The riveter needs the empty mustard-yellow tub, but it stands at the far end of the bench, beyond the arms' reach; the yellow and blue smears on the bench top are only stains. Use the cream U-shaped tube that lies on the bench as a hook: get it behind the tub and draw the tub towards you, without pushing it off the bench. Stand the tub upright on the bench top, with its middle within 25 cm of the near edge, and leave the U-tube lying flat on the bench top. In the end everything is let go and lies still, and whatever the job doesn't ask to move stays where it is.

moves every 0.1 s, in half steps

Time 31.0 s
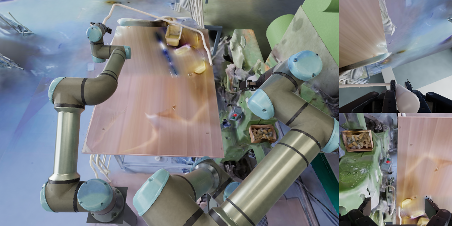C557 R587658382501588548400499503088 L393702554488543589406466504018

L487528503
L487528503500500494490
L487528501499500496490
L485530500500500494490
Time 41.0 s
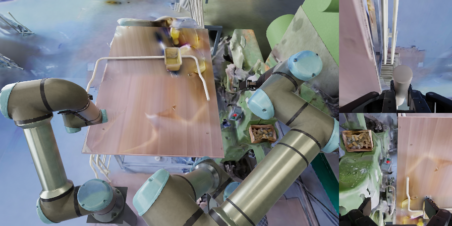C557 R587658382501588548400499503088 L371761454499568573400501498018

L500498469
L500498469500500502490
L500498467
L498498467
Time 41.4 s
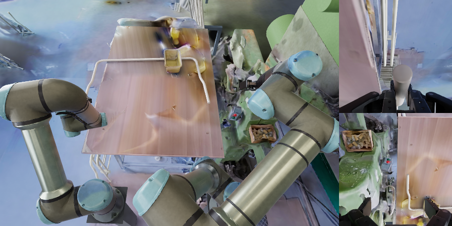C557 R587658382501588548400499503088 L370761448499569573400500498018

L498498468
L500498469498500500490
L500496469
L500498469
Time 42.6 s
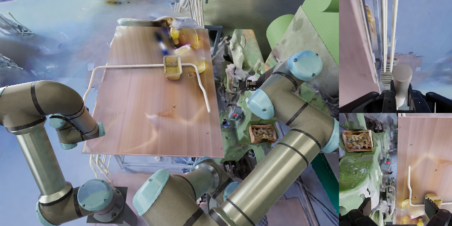C557 R587658382501588548400499503088 L369761431498570572400500498018

L500498469
L500496469
L500496467
L500496469
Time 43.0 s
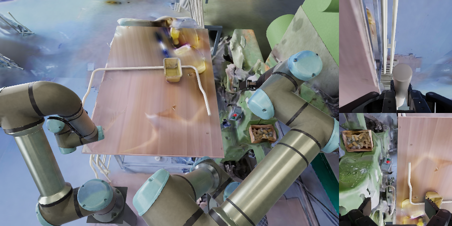C557 R587658382501588548400499503088 L369761425499570572400500498018

L500498469
L500498469
L500498469
L500496469
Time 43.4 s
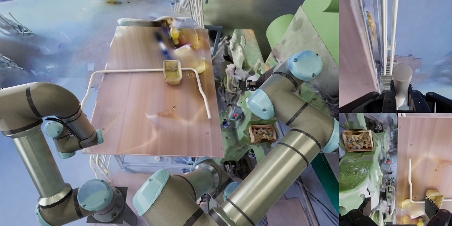C557 R587658382501588548400499503088 L369761419499570572400500498018

L500496469
L500496467
L500498467
L500498469
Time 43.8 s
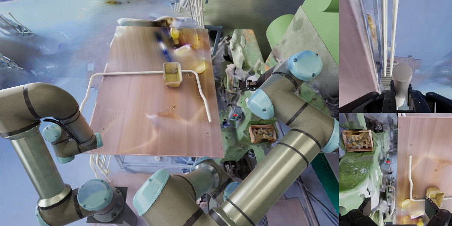C557 R587658382501588548400499503088 L369761413499570572400500498018

L500496469
L500496469
L500496469
L500498469
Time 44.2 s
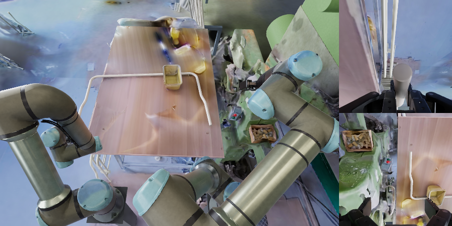C557 R587658382501588548400499503088 L369761407499570572400500498018

L500498469
L500498469
L500498469
L500498467
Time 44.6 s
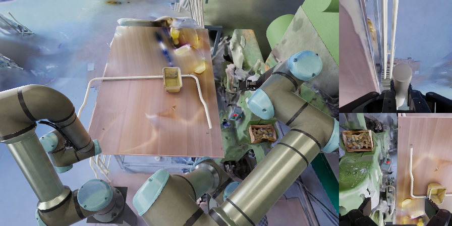C557 R587658382501588548400499503088 L368761401498569572400500498018

L500498467
L500498469
L500498469
L500498469
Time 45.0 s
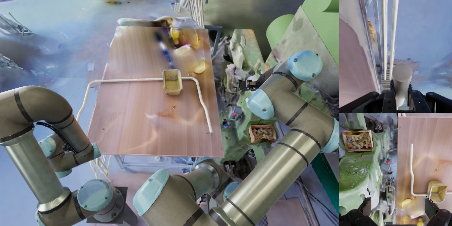C557 R587658382501588548400499503088 L368761395498569572400500498018

L500498467
L500500467
L500500467
L500500467
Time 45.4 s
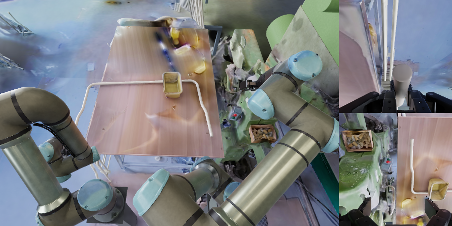C557 R587658382501588548400499503088 L368761389498569572400500498018

L500500469
L500500469
L500500469
L500500467
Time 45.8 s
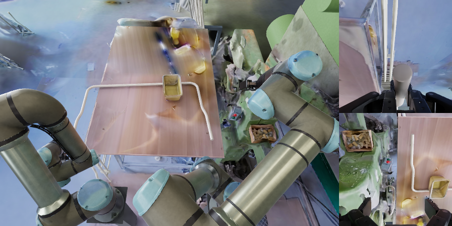C557 R587658382501588548400499503088 L368761384498569572400500498018

L500500467
L500500467
L500500467
L500500467
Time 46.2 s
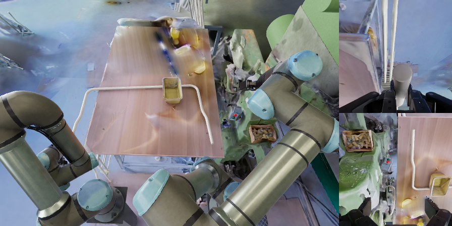C557 R587658382501588548400499503088 L368761377498569572400500498018

L500500467
L500500469
L500500469
L500500469
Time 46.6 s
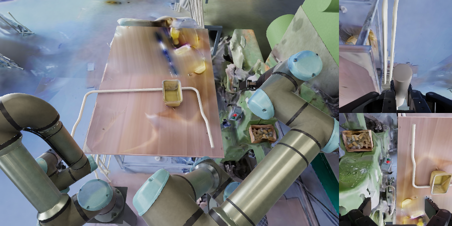C557 R587658382501588548400499503088 L367761372498569572400500498018

L500500467
L500500467
L500500467
L500500467
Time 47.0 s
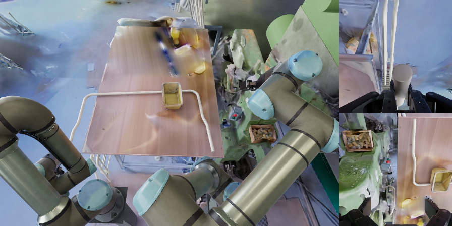C557 R587658382501588548400499503088 L367761365498569572400500498018

L500500467
L500500467
L500500469
L500500469
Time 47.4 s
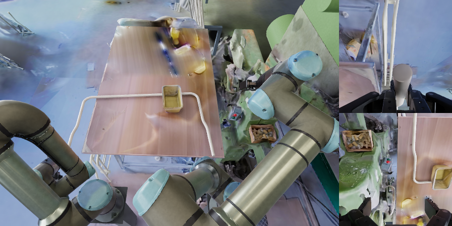C557 R587658382501588548400499503088 L367761360498569572400500498018

L500500467
L500500467
L500498467
L500498467
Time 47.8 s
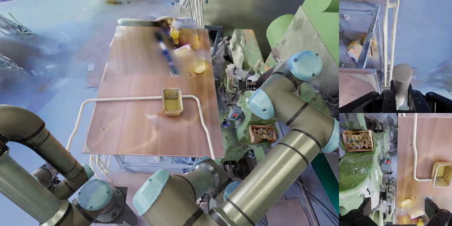C557 R587658382501588548400499503088 L367761354498569572400500498018

L500498467
L500500469
L500500469
L500500469
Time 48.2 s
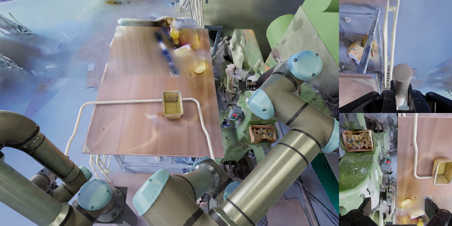C557 R587658382501588548400499503088 L366761348498569572400500498018

L500498467
L500498467
L500498467
L500500469
